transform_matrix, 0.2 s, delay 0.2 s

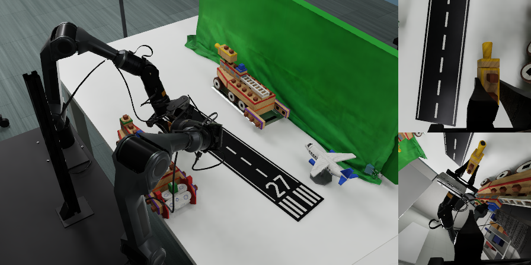R 235 -16 194, -6 90 -44, -72 -34 -60, 52. L 309 95 54, 15 -32 -93, -97 -25 -7, 31. Camera -192 -832 994, 41 62 -67, 84 -55 0
right matrix: 0.692 -0.719 -0.060 0.235 -0.280 -0.345 0.896 -0.016 -0.665 -0.603 -0.440 0.194; gripper: 0.052
left matrix: 0.212 -0.966 0.151 0.309 -0.913 -0.251 -0.322 0.095 0.349 -0.070 -0.935 0.054; gripper: 0.031

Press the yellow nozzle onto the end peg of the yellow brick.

right matrix: 0.978 -0.056 -0.202 0.197 0.108 -0.688 0.717 -0.018 -0.179 -0.723 -0.667 0.194
left matrix: 0.256 -0.962 0.091 0.310 -0.905 -0.271 -0.328 0.099 0.340 0.002 -0.940 0.040; gripper: 0.000
